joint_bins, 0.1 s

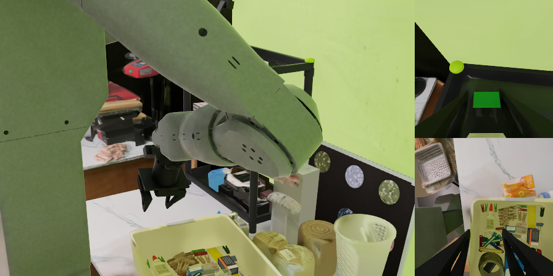R joints -39 -44 94 113 -40 -49 5, 274 6 185, -4 40 -92, 98 -17 -11, 53. L joints 23 44 -24 -98 68 42 -37, 724 351 468, 81 9 -57, 8 -100 -3, 50. Camera -230 -984 743, 51 79 -34, 84 -55 0

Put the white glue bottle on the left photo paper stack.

130 135 131 115 131 135 129 152 119 139 131 116 128 115 135 146
